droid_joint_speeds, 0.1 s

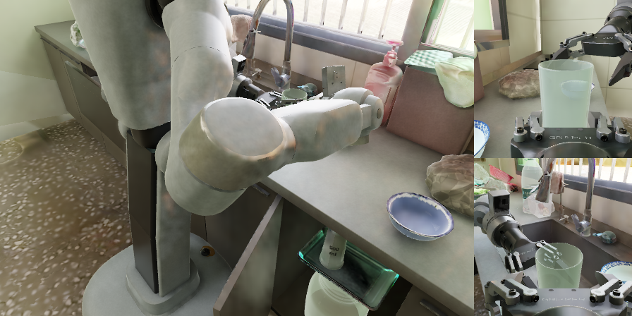R joints -129 35 72 121 45 -1 -54, 300 -240 203, 47 80 -37, 86 -51 0, 101. L joints 65 -74 10 -110 -6 22 37, 310 -230 150, 17 -96 -21, -99 -17 -1, 63. Camera -354 -729 596, 54 60 -59, 75 -67 0

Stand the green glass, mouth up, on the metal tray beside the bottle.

[0.10, -0.11, -0.22, 0.02, -0.03, 0.00, 0.20, 0.00, 0.00, 0.00, 0.00, 0.00, 0.01, 0.00, 0.01, 0.79]
